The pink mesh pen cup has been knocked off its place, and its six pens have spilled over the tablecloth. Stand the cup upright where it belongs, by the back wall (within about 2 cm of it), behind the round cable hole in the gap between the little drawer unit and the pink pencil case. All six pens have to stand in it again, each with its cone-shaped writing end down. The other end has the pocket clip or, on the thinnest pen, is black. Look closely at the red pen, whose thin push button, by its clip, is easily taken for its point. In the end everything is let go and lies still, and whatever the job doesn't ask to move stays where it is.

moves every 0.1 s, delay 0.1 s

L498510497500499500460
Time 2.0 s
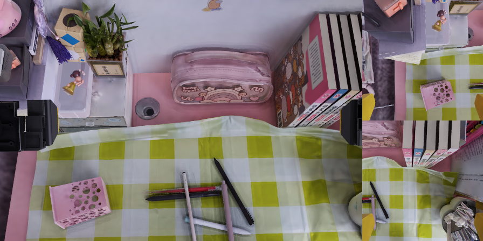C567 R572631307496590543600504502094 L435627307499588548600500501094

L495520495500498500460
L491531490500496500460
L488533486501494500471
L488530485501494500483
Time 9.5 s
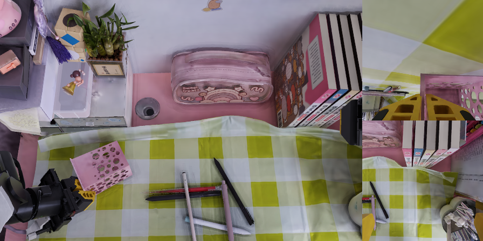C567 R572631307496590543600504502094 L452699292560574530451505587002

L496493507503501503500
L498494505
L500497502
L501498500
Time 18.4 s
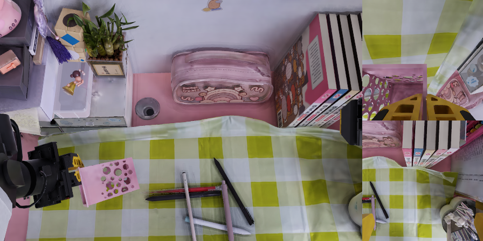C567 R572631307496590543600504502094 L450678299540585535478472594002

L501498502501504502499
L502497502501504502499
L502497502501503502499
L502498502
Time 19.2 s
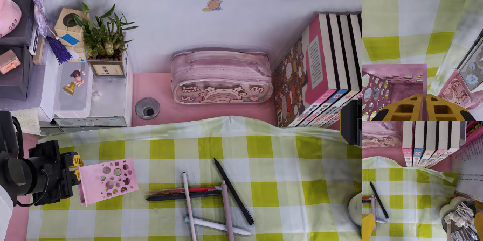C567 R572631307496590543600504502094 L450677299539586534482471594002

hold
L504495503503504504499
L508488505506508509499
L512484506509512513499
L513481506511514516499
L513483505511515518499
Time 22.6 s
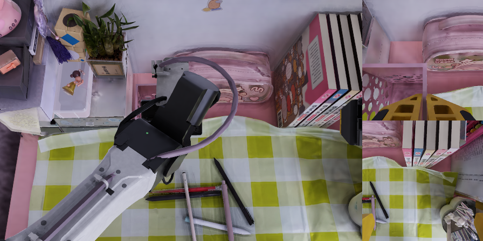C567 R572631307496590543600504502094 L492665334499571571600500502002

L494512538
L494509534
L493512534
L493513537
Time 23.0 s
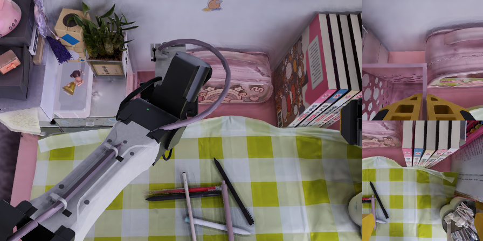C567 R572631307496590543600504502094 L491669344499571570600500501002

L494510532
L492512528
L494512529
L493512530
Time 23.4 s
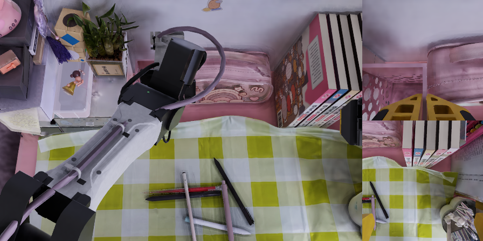C567 R572631307496590543600504502094 L491673353499571570600501501002

L492514526
L492514521
L494512518
L491521507499499501499
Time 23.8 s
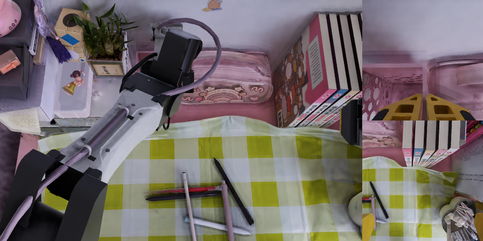C567 R572631307496590543600504502094 L490677360499571570600501501002

L488532497496499503499
L487530494496499503499
L486528493495499503499
L488522496496498502499
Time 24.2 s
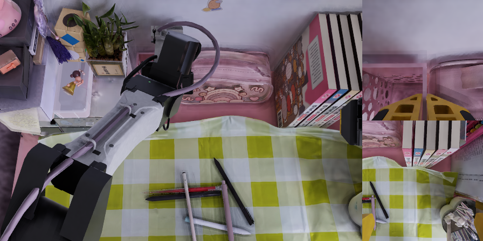C567 R572631307496590543600504502094 L490680360499571570600501500002

L491510498498498502499
L494499500501498501499
L494499500
L493500500
L493500500500498501514
L493500500500498501512
L493500500501498501508
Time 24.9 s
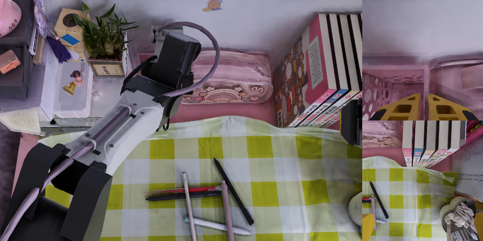C567 R572631307496590543600504502094 L490680360499571570600501500009

L495500500
L495500500
L495500500
L495486500503499499500
L496472500506499498500
L500456499508499497500
L503446497508500497500
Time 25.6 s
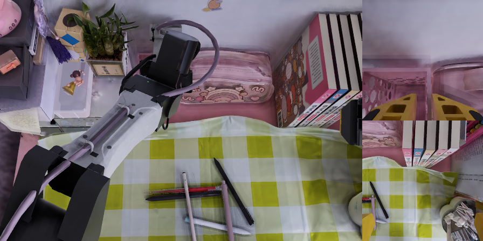C567 R572631307496590543600504502094 L489676361499569572600501501013

L502447485505500499500
L503447475503499500500
L503458475501499500500
L506469482
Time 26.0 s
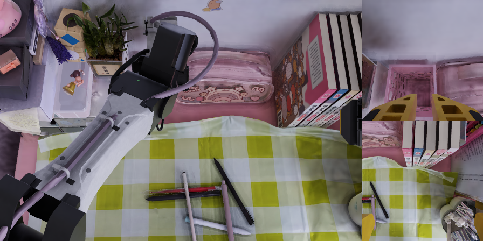C567 R572631307496590543600504502094 L487664354497569572600503501013

L505482488501499498500
L503491488499499499500
L503493488
L504491489500500499500
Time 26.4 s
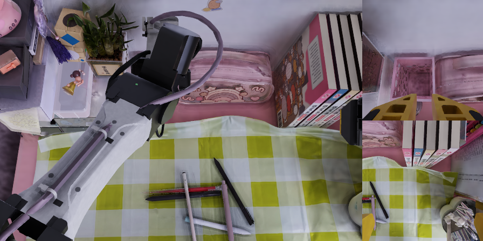C567 R572631307496590543600504502094 L487660350497570572600503502013

L503493488
L503496487498500499500
L502499488
L502500491
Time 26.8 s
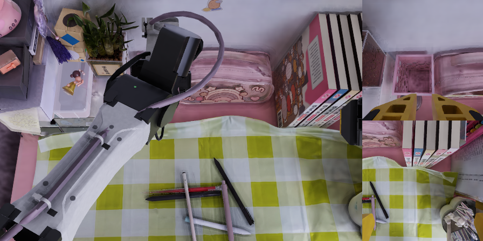C567 R572631307496590543600504502094 L487658348497570571600503502013

L503499493
L503501493
L503501493
L503500495
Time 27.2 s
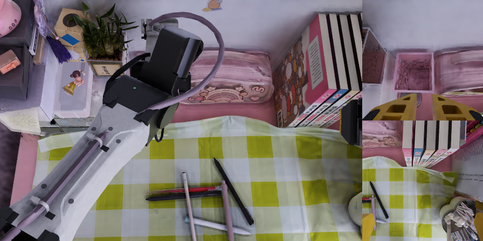C567 R572631307496590543600504502094 L488658347497570571600503502013

L502500497
hold
hold
hold
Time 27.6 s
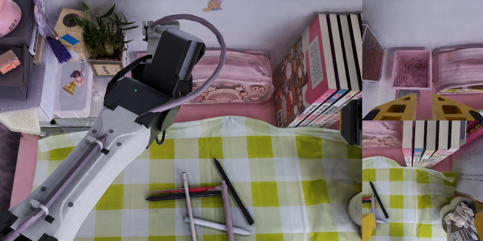C567 R572631307496590543600504502094 L488658346497571571600502502013

hold
hold
L500502490497500500515
L501503481495500500515
L504506473489499499507
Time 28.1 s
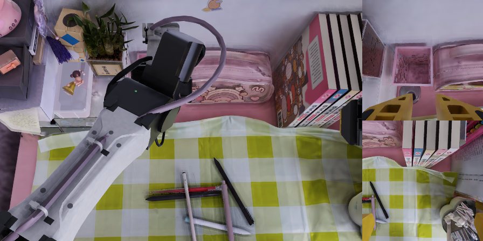C567 R572631307496590543600504502094 L488659344497573569600503502023

L506507470484498497500
L509509472481496495500
L515505479482496492500
L519511481481495492500
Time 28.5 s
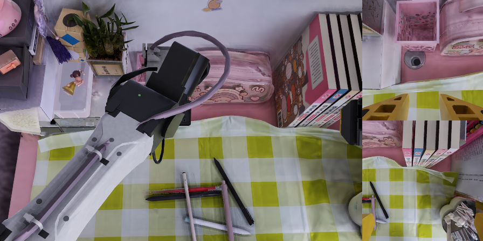C567 R572631307496590543600504502094 L487662330493586551600506503027

L520521481479496493500
L520527480477496493500
L520527481477496493500
L520527482477495493500
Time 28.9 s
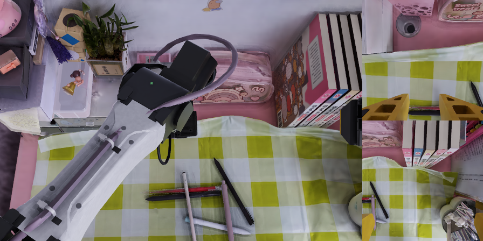C567 R572631307496590543600504502094 L489668321494596529600504506027

L521528482476496493500
L520529482476496493500
L520530483476496493500
L519531484476495493500
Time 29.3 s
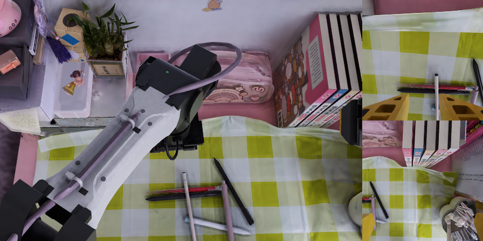C567 R572631307496590543600504502094 L493677313497600503599503510027

L518529487478495494500
L515524491482496494500
L513520495487497495500
L511517498490497495500
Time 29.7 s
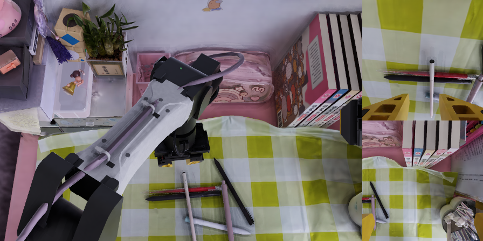C567 R572631307496590543600504502094 L496685306499598482599503512027

L509517500492498496500
L507516500493498497500
L505516500493498498500
L504517500493498498500
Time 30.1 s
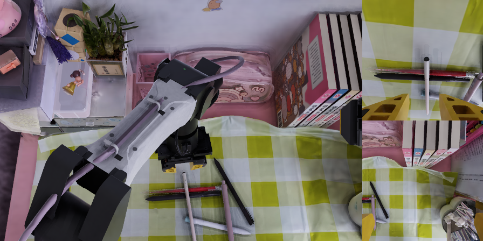C567 R572631307496590543600504502094 L498688305502597476599501513027

L504518500493498498500
L503518499493498499500
L502516500494498499500
L502514501495498499500
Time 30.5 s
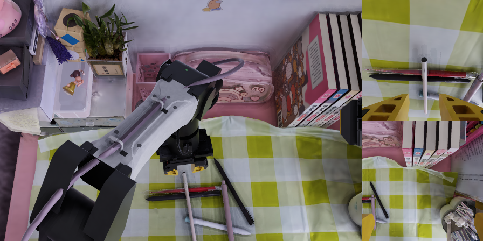C567 R572631307496590543600504502094 L498690304503596472599501513027

L501513502496498499500
L501512502496498499500
L501512502496498499500
L501512502496499499500
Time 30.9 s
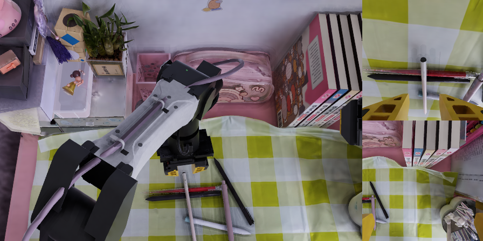C567 R572631307496590543600504502094 L499690303503596471599501514027

L500510502
L500505503
L501501503
L501500502
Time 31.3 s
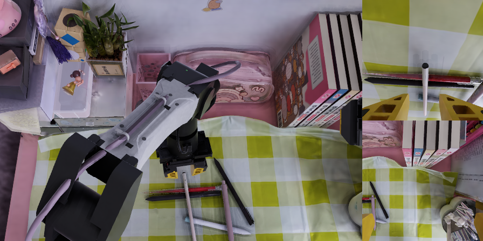C567 R572631307496590543600504502094 L498693303504594467599502515027

L501500502
L501499502
L501499502
L501499502
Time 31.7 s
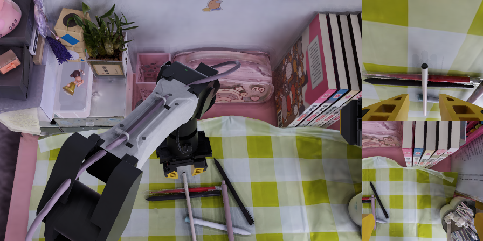C567 R572631307496590543600504502094 L498693303504594467599501515027

L501499502
L501499502
hold
hold
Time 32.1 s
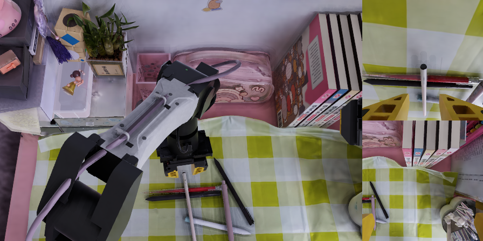C567 R572631307496590543600504502094 L499693303504595468599501515027

hold
hold
L498514496499500502500
L496529492497499503500
L494528489495499504500
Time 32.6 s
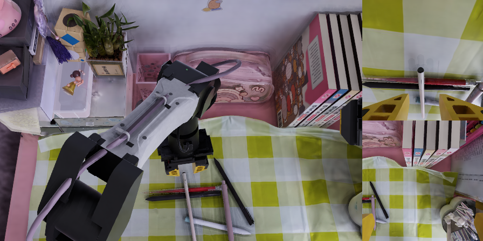C567 R572631307496590543600504502094 L499695305505595470599499515027

L494526482494500504500
L499521483496501502500
L500517484497501502500
L499514484497500502500
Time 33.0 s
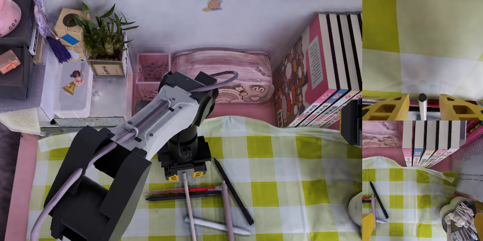C567 R572631307496590543600504502094 L498702303504595468599501515027

L499511485497500502500
L499508485497500502500
L499507486497500502500
L499508486497500502500
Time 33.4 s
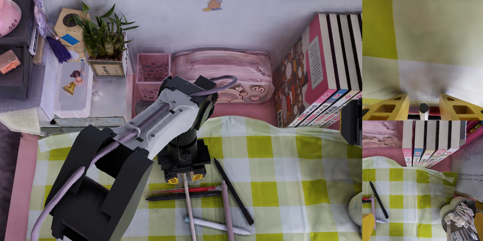C567 R572631307496590543600504502094 L498704303504595468599501514027

L499508486497500502500
L499508486497500502500
L499503491499499501500
L499497496501499500500
L499497496500499501473
L500498496500499501473
L500498495500499501492
L500498496501499501495
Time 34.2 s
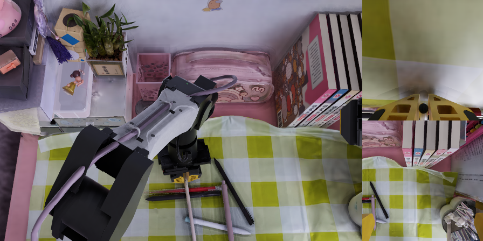C567 R572631307496590543600504502094 L499704303505595468599500515006

L499498495501499501495
L499498495501500501495
L498488495
L498479496
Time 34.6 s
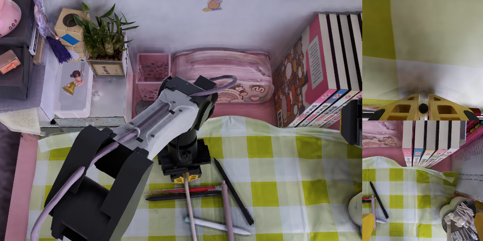C567 R572631307496590543600504502094 L499704303505595468599500516006

L500464499
L501451503504500500495
L504453511509500499495
L504460514511499499495
